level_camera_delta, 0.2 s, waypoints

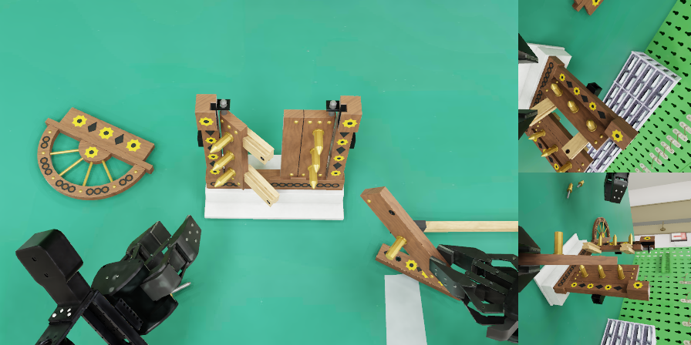R 220 686 277, -75 27 60, 63 0 78, 12. L -103 691 319, 36 29 89, 79 -59 -13, 46. Camera 832, 0 86 50, 100 0 0

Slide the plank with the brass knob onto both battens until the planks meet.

R500500500500500500488 L518508505499494482501
